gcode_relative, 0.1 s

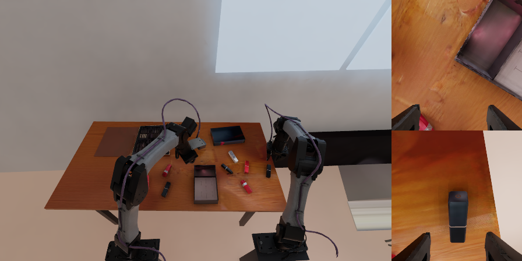R 375 -389 69, -24 9 -97, -35 -94 0, 41. L 356 64 155, 13 -21 -97, -87 -49 -1, 50. Camera -116 54 884, 66 -3 -75, -5 -100 0

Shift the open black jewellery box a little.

T1 G91 G1 X-0.3 Y-0.2 Z-0.3 A0.0 B0.0 C0.0 S39.8
T2 G91 G1 X2.0 Y-9.8 Z-9.4 A0.6 B0.2 C-3.0 S43.7
